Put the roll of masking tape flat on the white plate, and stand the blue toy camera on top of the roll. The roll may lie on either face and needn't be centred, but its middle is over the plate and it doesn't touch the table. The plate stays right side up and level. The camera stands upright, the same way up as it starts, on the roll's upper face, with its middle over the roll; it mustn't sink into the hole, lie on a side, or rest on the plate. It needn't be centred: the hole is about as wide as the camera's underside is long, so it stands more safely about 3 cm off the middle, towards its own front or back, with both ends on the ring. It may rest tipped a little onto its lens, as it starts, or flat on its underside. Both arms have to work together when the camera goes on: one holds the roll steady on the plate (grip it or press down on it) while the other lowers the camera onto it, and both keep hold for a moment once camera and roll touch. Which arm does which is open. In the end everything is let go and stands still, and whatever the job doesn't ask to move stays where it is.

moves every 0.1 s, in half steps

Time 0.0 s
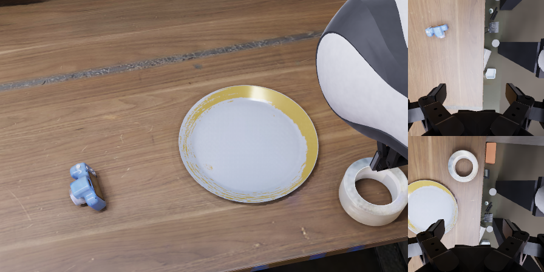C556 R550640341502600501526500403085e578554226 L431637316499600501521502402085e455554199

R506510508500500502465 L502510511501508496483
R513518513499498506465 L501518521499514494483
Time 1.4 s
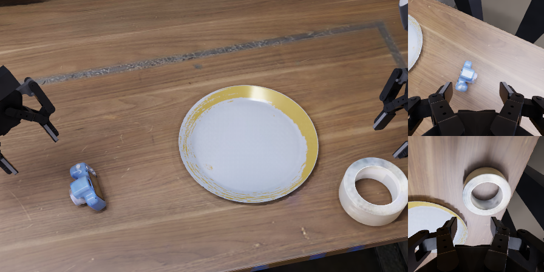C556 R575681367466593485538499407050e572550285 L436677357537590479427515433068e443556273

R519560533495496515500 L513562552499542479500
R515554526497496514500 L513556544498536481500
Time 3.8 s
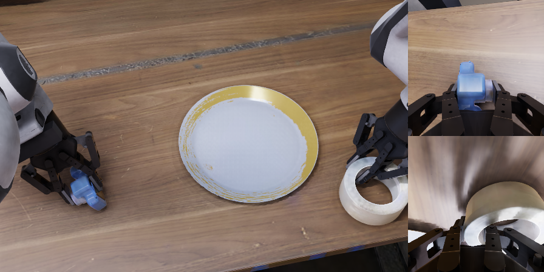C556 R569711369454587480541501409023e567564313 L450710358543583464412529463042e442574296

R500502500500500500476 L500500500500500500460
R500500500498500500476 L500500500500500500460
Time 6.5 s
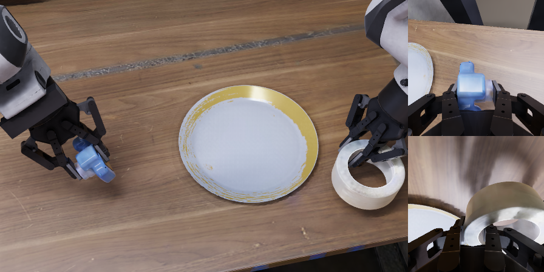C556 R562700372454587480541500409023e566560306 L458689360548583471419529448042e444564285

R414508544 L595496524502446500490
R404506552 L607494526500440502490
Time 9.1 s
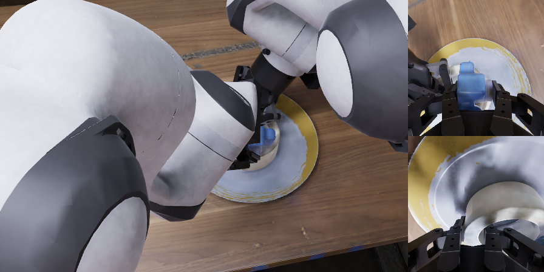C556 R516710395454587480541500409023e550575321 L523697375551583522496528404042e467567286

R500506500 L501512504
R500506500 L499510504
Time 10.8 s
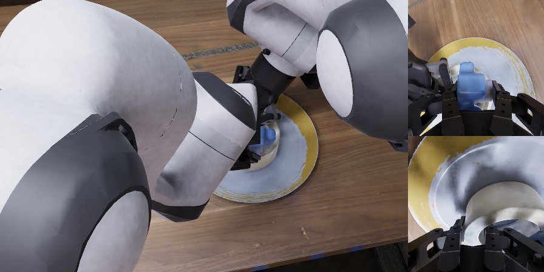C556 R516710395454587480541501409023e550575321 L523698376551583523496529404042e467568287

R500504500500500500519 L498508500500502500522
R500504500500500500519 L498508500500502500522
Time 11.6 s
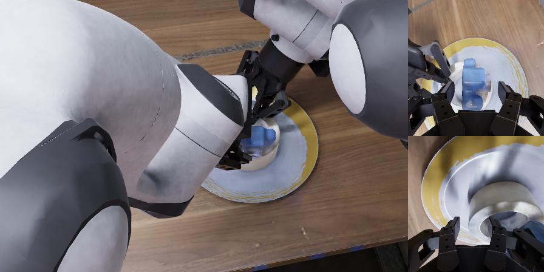C556 R520702398454587480541501409042e553572319 L518690374551583523496529404064e464563281

R542422512 L454428475
R535436510 L460440477
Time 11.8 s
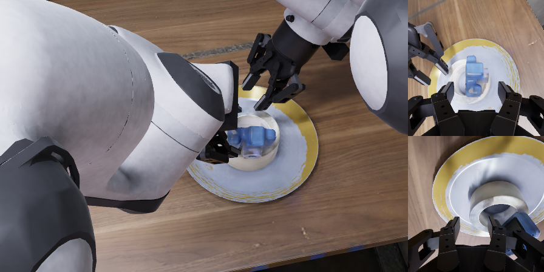C556 R524694400454587481541501409042e555569316 L514682372551583523496529404064e461558275

R521458505 L475462484
R516468504 L482472490
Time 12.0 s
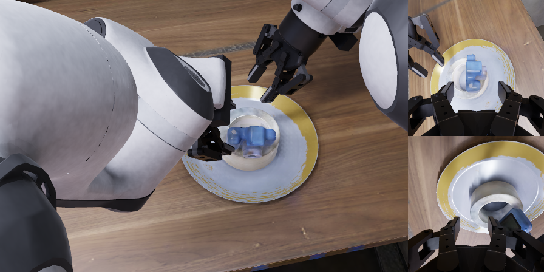C556 R526690401454587480541501409042e556567315 L511678371551583523496529404064e460556271

R509484498 L491488494
R505494497 L497498495
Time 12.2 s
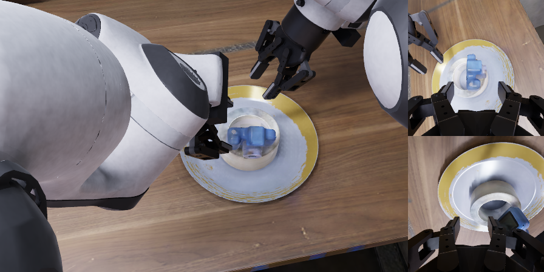C556 R527689401454587480541501409042e557567314 L511677371551583523496529404064e459555270

L498504498
hold
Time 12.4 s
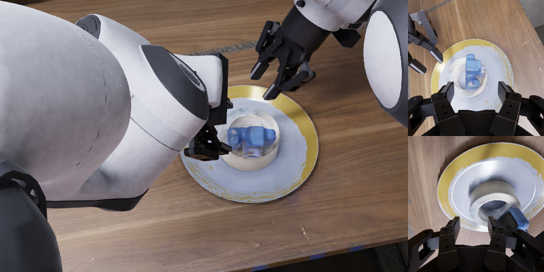C556 R527689401454587480541501409042e557567314 L511677370551583523496529404064e459555270

hold
hold
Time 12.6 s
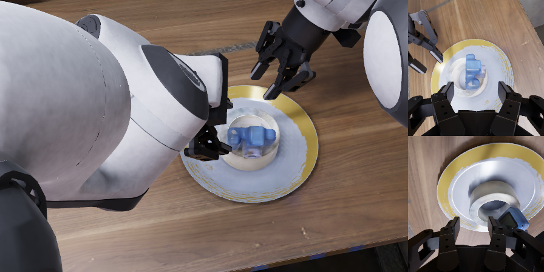C556 R527689400454587480541501409042e557567314 L511677370551583523496529404064e459555270

hold
hold
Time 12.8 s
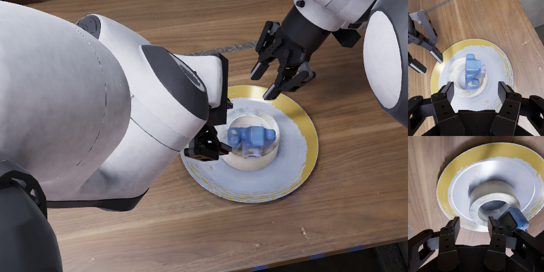C556 R527689400454587480541501409042e557567314 L511678370551583523496529404064e459555270

hold
hold
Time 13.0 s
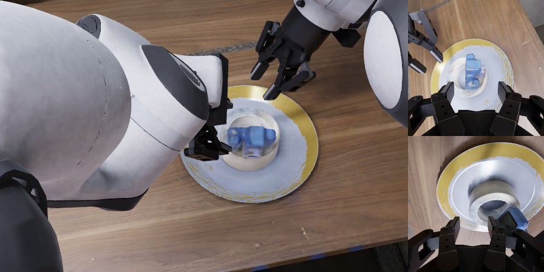C556 R527689400454587480541501409042e557567314 L510678370551583523496529404064e459555270

hold
hold
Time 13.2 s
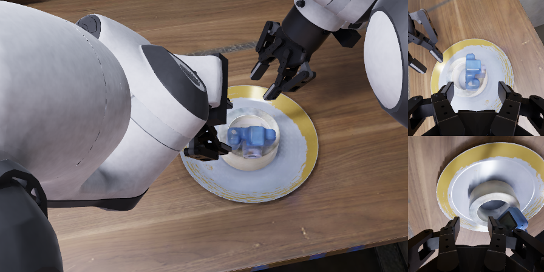C556 R527689400454587480541501409042e557567314 L510678370551583523496529404064e459555270

hold
hold
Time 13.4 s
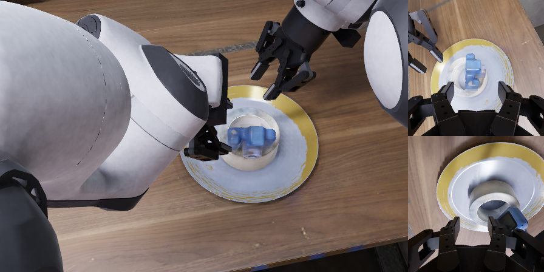C556 R527689400454587480541501409042e557567314 L510678370551583523496529404064e459555270

done
